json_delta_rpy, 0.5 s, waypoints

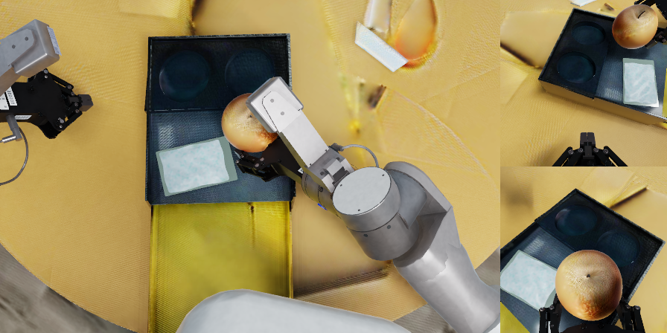R 372 42 104, 48 52 -70, 74 -67 1, 66. L 379 280 139, 33 -62 -71, -88 -47 0, 0. Camera 73 23 1046, 26 3 -96, 12 -99 0

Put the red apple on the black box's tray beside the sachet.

{"right": {"position": {"x": -4.0, "y": 6.3, "z": -4.3}, "rotation": {"roll": 0.1, "pitch": 0.1, "yaw": 0.1}, "grip": 0.90}, "left": {"position": {"x": 0.1, "y": 0.2, "z": 0.0}, "rotation": {"roll": 0.0, "pitch": 0.1, "yaw": 0.0}}}
